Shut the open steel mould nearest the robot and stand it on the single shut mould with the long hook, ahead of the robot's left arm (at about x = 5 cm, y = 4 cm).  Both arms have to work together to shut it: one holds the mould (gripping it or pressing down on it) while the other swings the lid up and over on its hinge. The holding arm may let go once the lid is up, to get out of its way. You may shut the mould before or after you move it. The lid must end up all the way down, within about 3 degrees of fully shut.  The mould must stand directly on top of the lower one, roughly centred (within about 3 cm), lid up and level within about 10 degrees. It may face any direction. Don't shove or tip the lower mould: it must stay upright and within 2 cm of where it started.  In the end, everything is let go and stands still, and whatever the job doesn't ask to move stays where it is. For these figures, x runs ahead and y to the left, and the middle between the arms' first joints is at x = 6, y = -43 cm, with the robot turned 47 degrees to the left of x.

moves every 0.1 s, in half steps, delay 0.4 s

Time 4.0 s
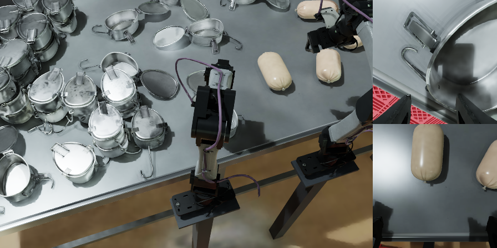C557 R607709462486589543595501530090 L522762423500600500557500582038

L506558492
L508574490
L508572508
L510558524510500498500
L509548530512500498500
L509540526512500498500
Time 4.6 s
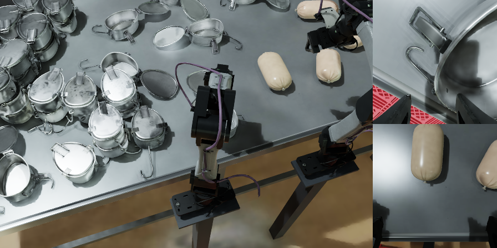C557 R607709462486589543595501530090 L522769418499600496557504582038

L506532524512502500500
L506526522510502500500
L506520520508502500500
L504518518508500500500
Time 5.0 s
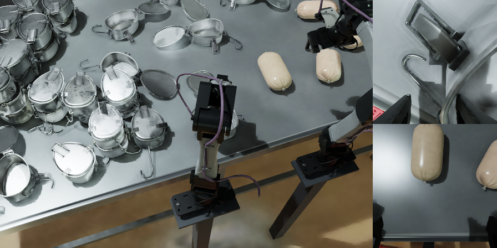C557 R607709462486589543595501530090 L522778418499600496557504582038

L502518516506500500500
L502512514506500500480
L502508514506500500480
L502498510504500500471
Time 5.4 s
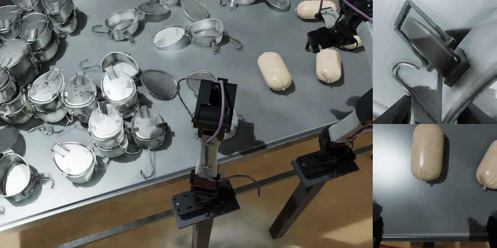C557 R607709462486589543595501530090 L523781419500600498557502582038

L500492506502500500481
L502492506502502500490
L502492510504502500491
L502492512504502500491
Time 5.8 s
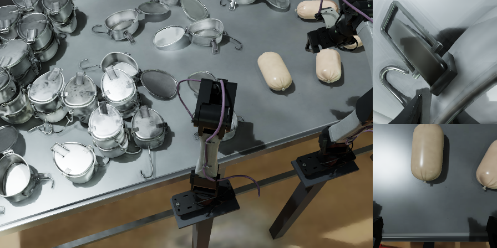C557 R607709462486589543595501530090 L523782420500600499556501583011

L502492512504502500491
L502492510
L502492512
L500492512
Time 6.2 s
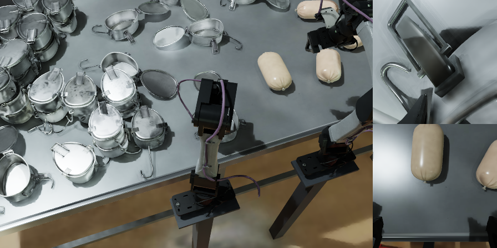C557 R607709462486589543595501530090 L523782419499600498557502582010

L500494512
L502494512
L502494514506500500491
L502494514506500498491
L502494514506500500491
L502496514506500500491
L498466514506500498491
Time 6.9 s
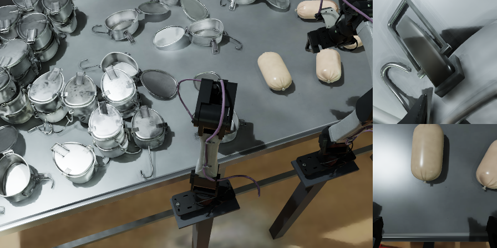C557 R607709462486589543595501530090 L523782419499600497557503582010

L492436514506500498491
L492426514508500498491
L478414516510508498491
L464414513508514498491
L456422505502518500491
R474514497498504510500 L444430503500530500491
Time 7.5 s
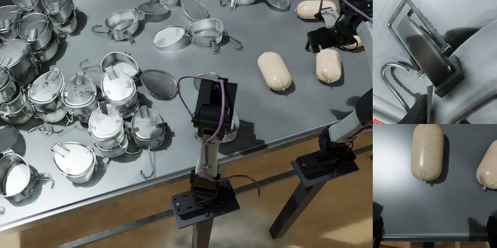C557 R607709462486589543595501530090 L522777418499600495558504581010

R448528491496508520500 L436436503498542502491
R446530491496508520500 L446452505500540502491
R436526491499512526495 L442460507502540502491
R430522495501514532495 L438466507502542500491
